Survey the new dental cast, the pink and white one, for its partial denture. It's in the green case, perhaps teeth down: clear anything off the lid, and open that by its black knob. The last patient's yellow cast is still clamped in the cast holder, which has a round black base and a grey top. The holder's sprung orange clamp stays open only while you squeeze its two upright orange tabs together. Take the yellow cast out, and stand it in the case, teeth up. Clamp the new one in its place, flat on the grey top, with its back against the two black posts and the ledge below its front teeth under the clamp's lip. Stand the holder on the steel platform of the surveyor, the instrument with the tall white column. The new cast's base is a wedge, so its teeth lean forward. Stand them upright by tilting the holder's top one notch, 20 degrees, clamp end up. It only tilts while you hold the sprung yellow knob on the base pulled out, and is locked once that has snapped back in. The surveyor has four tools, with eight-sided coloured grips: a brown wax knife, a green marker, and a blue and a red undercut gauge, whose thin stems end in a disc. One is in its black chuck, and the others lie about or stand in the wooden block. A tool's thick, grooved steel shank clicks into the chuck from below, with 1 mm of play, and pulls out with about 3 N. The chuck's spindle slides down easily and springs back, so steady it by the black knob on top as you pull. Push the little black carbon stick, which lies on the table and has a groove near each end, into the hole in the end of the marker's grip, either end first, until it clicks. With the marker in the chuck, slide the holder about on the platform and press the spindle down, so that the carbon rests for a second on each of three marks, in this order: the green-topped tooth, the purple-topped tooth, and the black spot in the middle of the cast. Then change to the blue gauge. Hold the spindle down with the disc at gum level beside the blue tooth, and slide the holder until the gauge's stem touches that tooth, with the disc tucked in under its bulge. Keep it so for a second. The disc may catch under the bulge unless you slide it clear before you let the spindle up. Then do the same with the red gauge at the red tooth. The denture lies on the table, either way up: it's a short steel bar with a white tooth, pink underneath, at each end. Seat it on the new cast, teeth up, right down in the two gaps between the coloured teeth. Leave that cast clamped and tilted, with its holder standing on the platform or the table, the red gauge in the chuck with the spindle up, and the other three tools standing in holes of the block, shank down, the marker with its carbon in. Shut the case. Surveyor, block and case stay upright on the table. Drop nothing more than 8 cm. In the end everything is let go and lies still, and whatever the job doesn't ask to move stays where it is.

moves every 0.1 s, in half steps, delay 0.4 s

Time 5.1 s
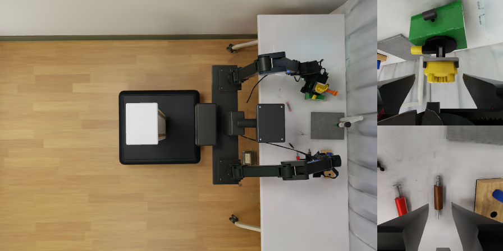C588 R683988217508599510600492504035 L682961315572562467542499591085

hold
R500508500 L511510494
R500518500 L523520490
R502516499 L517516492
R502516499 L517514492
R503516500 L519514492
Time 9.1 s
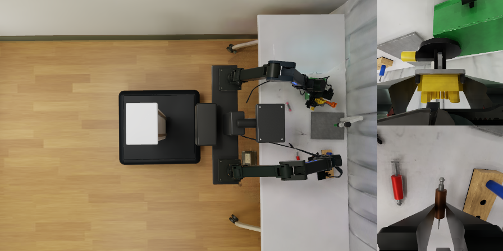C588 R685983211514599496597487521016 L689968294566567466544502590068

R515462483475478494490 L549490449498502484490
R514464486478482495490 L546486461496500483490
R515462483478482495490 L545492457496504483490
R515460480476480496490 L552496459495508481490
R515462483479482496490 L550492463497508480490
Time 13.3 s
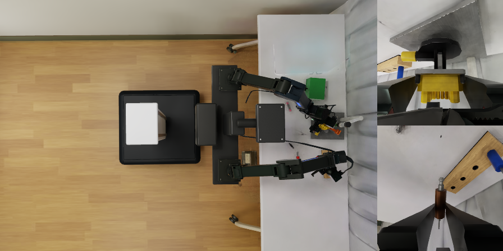C588 R691967200527588462581500559016 L700978260568561459552499585068

L498518501
L498512501
L498510501
L497512502
L497512502
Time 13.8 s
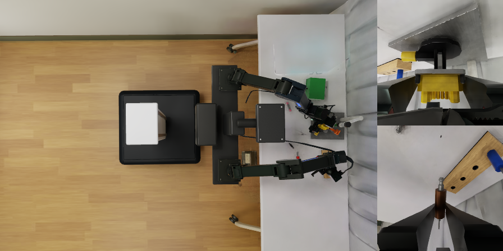C588 R691967200527588462581500559016 L700981260567561459552499585068

L497510502
L497508502
L498504501
L498504501
hold
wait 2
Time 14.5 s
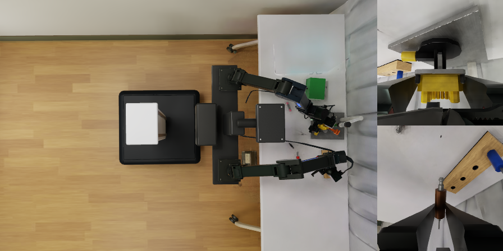C588 R691967200527588462581500559016 L700982260567562459552499585068

hold
R509502495496490488490 L498502501500500500517
R515504490490480477490 L498502501500500500517
R524504488485476471490 L496506501500500503513
R528504488482474468490 L485526507503498510500
R527502489482478471490 L465508520506498511500
R525498490484480474490 L451480531505498509500
R522496493484484477490 L452456533
R521498491483486478490 L454460539502496503471
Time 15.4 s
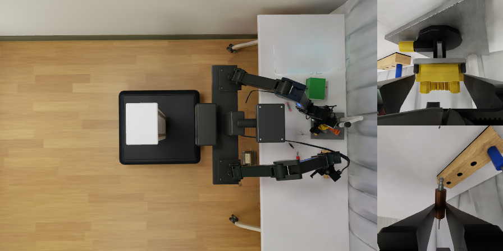C588 R693968199543582461574493567016 L702979259570558457553499585084

R518500491483486478490 L446478548503492508471
R518500493483486478490 L447488552506490511483
R518502493481486479490 L452494559506486513500
R518504493481488479490 L453504566506482513500
R515504493481488479490 L451512567505480516500
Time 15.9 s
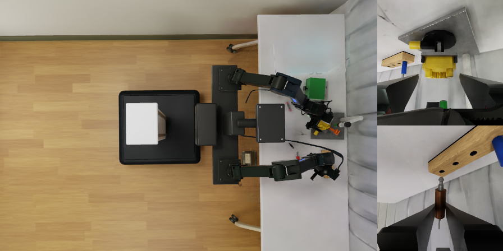C588 R697968196562566458562490578016 L691972266568561459551500586065

R515504493479490481490 L453512566507478518500
R517502492478490479490 L453508566505476516500
R515502493479492481490 L452510569507476515500
R514502492479492481490 L451510570507476515500
R514500492478494479490 L450510568507476518500
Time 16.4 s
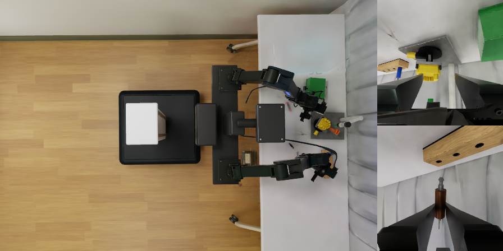C588 R701969195576549456554492584016 L680970280566569469541502591056

R511502491477494480490 L453508566505476516500
R513508490477494480490 L460518568505476516500
R515514490477496480490 L468526572507476515500
R515514490481496482490 L474528567506480513500
R513512494488496489490 L493530546503488508500
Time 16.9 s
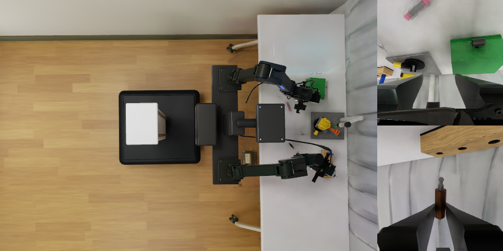C588 R704970193584529454549499587016 L670970295562576484523502597056

R510512497493498495490 L508530529502496503500
R507516499 L512528518
R504518499 L516518513
R502516499 L513514510
R502514499 L509514508
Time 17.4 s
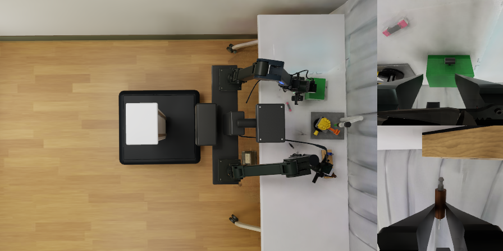C588 R708973191587512452548505588016 L666976309557582495508501600056

R502514499 L506514508
R503514500 L506514508
R503514500 L506514508
R503512500 L505512506
R500510500 L502508503
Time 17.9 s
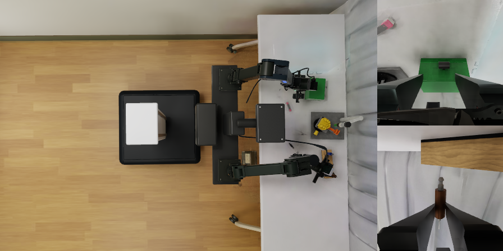C588 R709976190587512452548506588016 L669980312558582495508500600056

R498508501 L500504503
R500506503 L498504501
R500508503 L497504502
R500508503 L497504500
R498504501 L497504500
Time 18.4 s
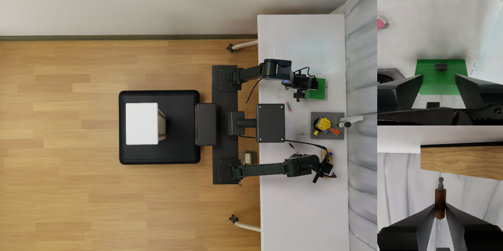C588 R709977190587512451548506587016 L670982313558581495508500600056

L497504500
hold
hold
hold
R501506502 L509516498
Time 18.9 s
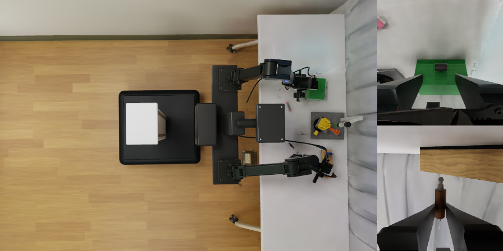C588 R709978190587512452547506588016 L670982313558582495509500600056

R501508502 L516526498
R504508502 L517524499
R504504502 L519516498
R502504503 L519514498
R501504502 L514512499
L513510500
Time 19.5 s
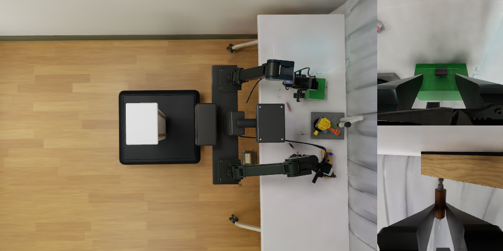C588 R709979190587512453547506588016 L672986313556583495509500600056

R501502502 L512510498
L510510500
R501506502 L507504499500498500460
R501510502 L504500499499498498460
R501508502 L502500499500500500472
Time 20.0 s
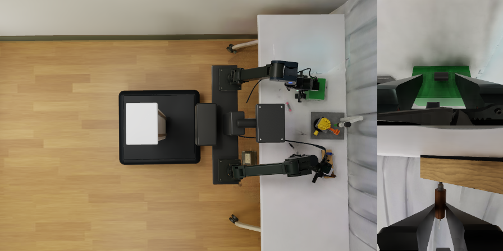C588 R709980190587512453547506588016 L675989312557582495509500600056

R500506500 L499500498500500500491
R500504500 L499502498500500500491
L499502498500500500491
hold
hold
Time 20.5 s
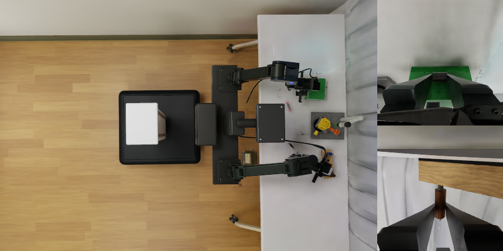C588 R710981190588511453546505588016 L676990313557582496508499600024

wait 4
R499506498 L506476498
R499512498 L515454496498498501490
R499514498 L525438496
R500512500 L533434497
R500506500 L542436495
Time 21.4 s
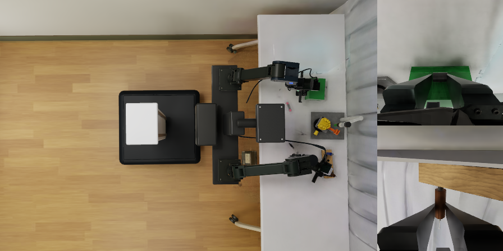C588 R710981190587512453547506588016 L676990313557582496508499600024

L547440495
R500500500502498499521 L553446496
R500500500500498500521 L556452496
R500500500500498500515 L559464497
L556474496
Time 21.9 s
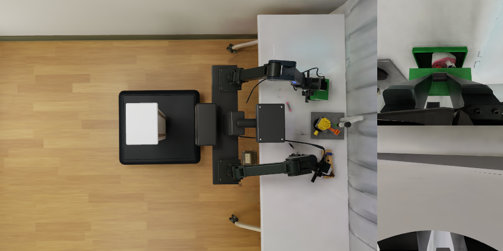C588 R710984190587512453547506588016 L682979312555583496507499600024

R488498507 L552484497
R477498513 L542492498498502501490
R477494516 L534496498
R489486509 L519498498
R491488505 L514500499
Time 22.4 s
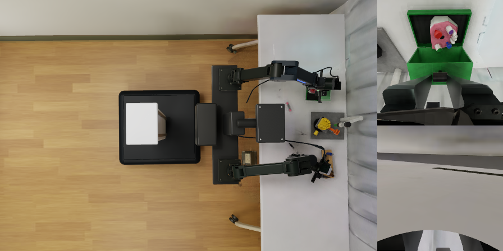C588 R709984190588512453546506588035 L696969311558582497507499600024

R489490506 L517502499
R488490507 L519502498
R491490507 L514504499
R492490506 L512504498
R492490506 L512502498
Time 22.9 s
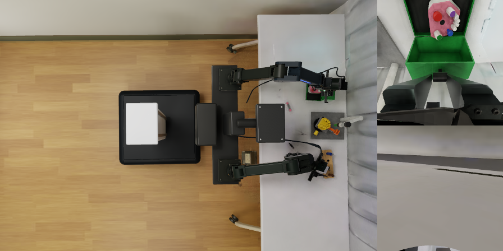C588 R705985192588513454546507589035 L703969310558582497507499600024

R492490506 L512502498
R495490504 L509502498
R497492502
R498492501
R500492500
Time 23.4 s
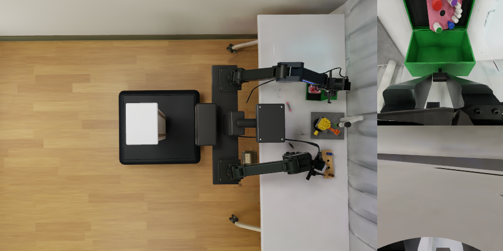C588 R702984194588513454546507589035 L707969310558581497507499600024

R500492500
R501492502
R501494502
hold
hold
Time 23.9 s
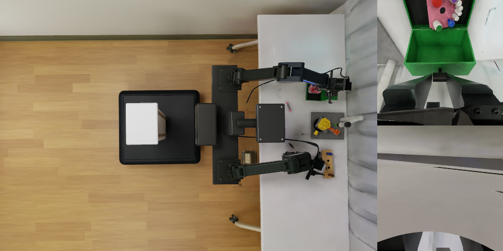C588 R702984194588512454546507589035 L708969310558582497507499600024

hold
hold
R495472504501498502500 L500500500500500500527
R491442507500496503500 L500500500500500500527
R492424512 L501500504502498499518
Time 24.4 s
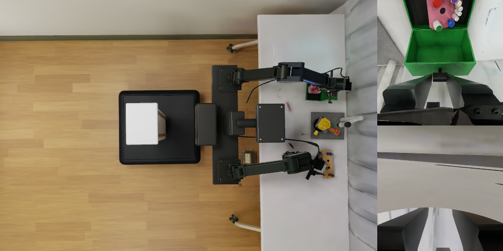C588 R702983194588512453546506589035 L708969310557582496508499600024

R493454511500494503500 L502498509
R496476521498482514500 L502498509
R498480532497470522500 L502500506
R502480542496462524500
R504492543496460524500
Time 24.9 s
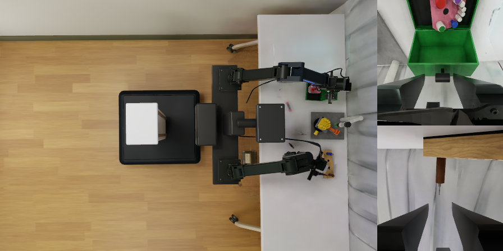C588 R700972195588511454545505589035 L708970309557582493509501600049

R502506542496458527500 L474488503
R504506540497458525500 L448476503
R504504540497458522500 L438476503
R504504543497458522500 L441484503
R505500545497458522500 L442512508501498494521
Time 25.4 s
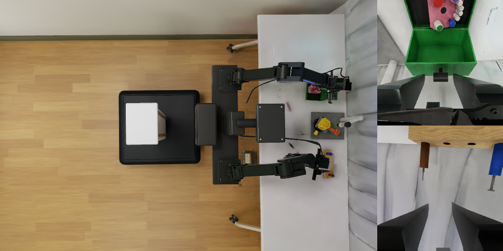C588 R700966203594524476522511597035 L707970310557582495508500600049

R504498543499458521500 L446526510499498493521
R502500544502458522500 L452530510498498491512
R501500543502456522500 L455528511500498490500
R501498546503456520500 L465530510500498490500
R502498547503456520500 L472534510498498491500
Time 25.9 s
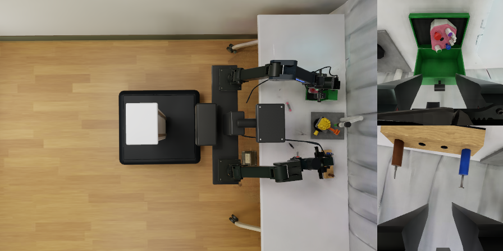C588 R701966212591540506488513598035 L691970311557582496507500600063

R504504550501456520500 L498536507499500493500
R506508552501456520500 L517542502
R509520557498456520507 L517524499
R513524561495456519507 L512502498
R517528563491458517500 L509492498
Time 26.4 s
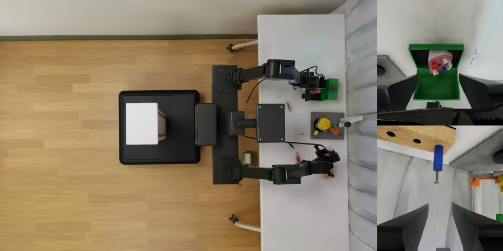C588 R703964222577553534456507589035 L681980314560580497506500600070

R515530560491464515500 L504496499
R511530550492470512500 L504496499
R502520529496482508500 L503496500
R503514523497484505500
R509512524498484504500
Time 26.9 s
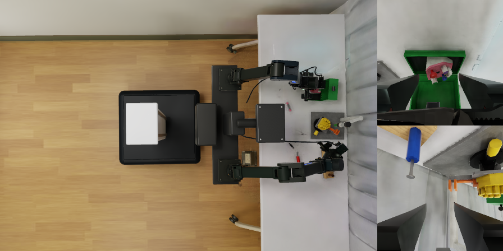C588 R708967234556564553430502571042 L682985314561579497506500600070

R507514528498484504500
R502514524499486506500
R503512520501488504500
R504510517501488504500
R502510519501488504500
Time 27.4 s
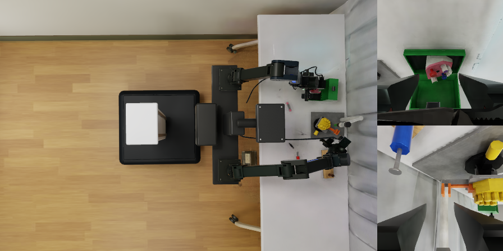C588 R711970241546569556421502561042 L683984314561579497506500600070

R499510518501488504500
R500508516501490504500
R497508512501492504500
R496506508
R495504507
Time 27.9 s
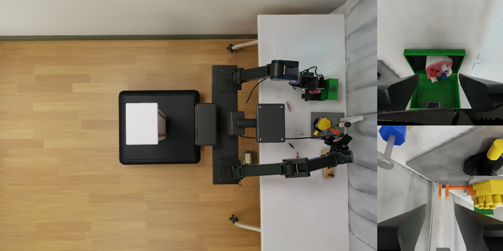C588 R713972244540570558417502556042 L683984314561579497506500600070

R497504505
R497502505
R497502505
R498502504
hold
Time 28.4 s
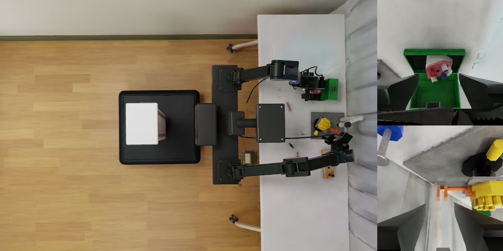C588 R713973245538572559416501554042 L683984314561579497506500600070

hold
hold
hold
L509514498500498500500
L519526498
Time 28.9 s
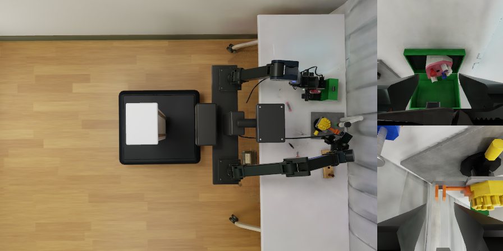C588 R713973246537571560415500552042 L683984314561579497506500600070

L529536498
L533538497
L536538497
L532536498
L522524498
L510512500499498498474
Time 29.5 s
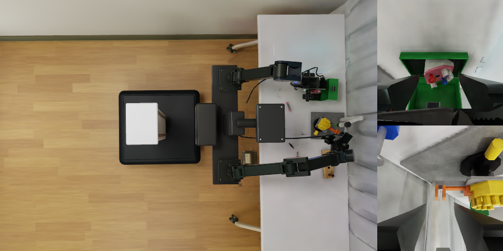C588 R713973246537571560415500552042 L686989314561579497506500600070

L504504499499498498474
L503504500500498500485
L503504500500498500489
L503504500500498500489
L502504499500498500489
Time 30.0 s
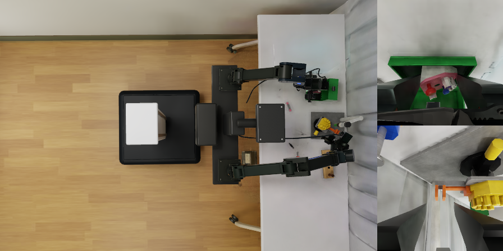C588 R713973246537571560415500552042 L691994313561579496506500600058

L500490500
L497474500
L496462498
L499452498
L500470500
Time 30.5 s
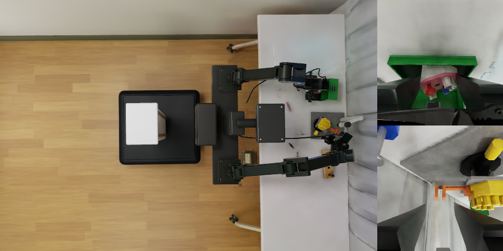C588 R713973246537571560415500552042 L691994314561579497505500600056

L500486500
L500496500
L502494499
L503492500
L503492500
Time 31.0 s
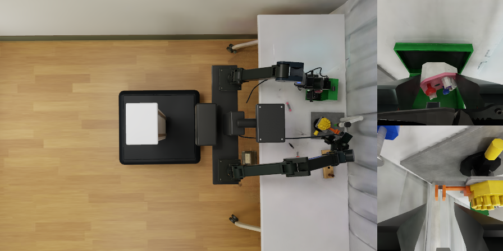C588 R713973246537571560415500552042 L691988314561579497505500600056

L502494499
L502496499
hold
hold
hold
hold
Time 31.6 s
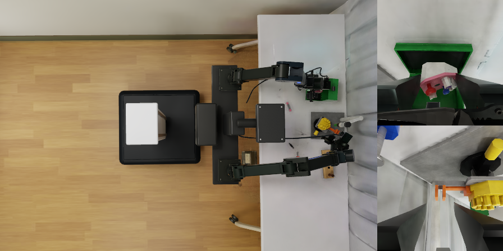C588 R713973246537571560415500552042 L691988314561579497505500600056

hold
L487498493500516500490
L472496487501532502490
L467494481501544502490
L465494479501546502490
L464496477501548502490
L463500476501548502490
L467500475502548503490
L469500474502548503490
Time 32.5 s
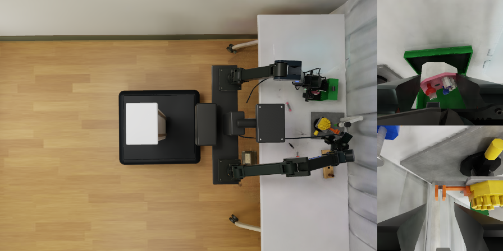C588 R713973246537571560415500552042 L686987311559580487522500597056

L475500472502548503490
L479500471502548503490
L483500470504548505490
L482504468503548508490
L481508467502548509490
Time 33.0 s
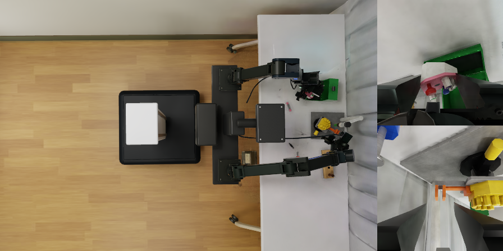C588 R713973246537571560415500552042 L679986307550581469555498584056

L479510463502548509490
L480510462502548509490
L480508462499548508490
L480508462497548510490
L479508463497548510490
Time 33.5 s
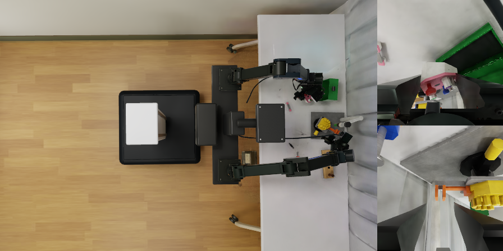C588 R713973246537571560415500552042 L678985301536583458580496560056

L477508462496548508490
L474506462493548508490
L476506463492548509490
L476504463489548509490
L474504462487548510490
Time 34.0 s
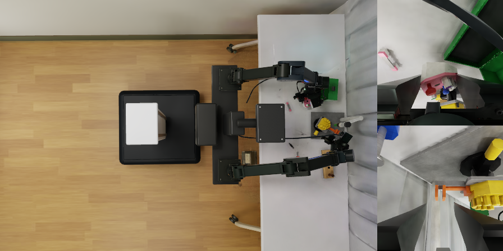C588 R713973246537571560415500552042 L677986294518586452596496528056

L473502460487546510490
L472504461485546510490
L472504461483546511490
L472514471486534511490
L473520478489522512490
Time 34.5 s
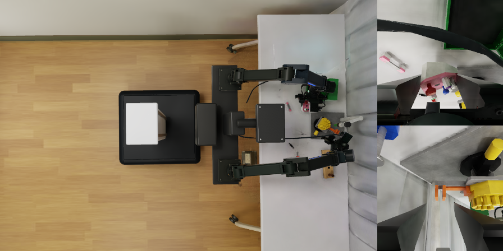C588 R713973246537571560415500552042 L677987287498585447600497493056

L478522485490514510490
L482518487490510510490
L481508489492506509490
L480506491492502509490
L481510492493502511490
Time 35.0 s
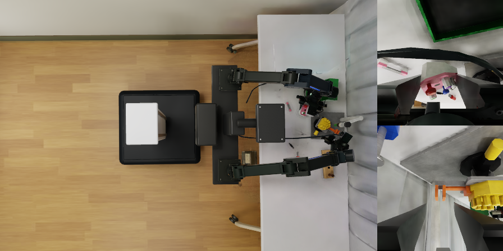C588 R713973246537571560415500552042 L675990281483581445594497467056

L484514492495500509490
L484516492495500509490
L484512492493500508490
L482506494495500509490
L483504495495500509490
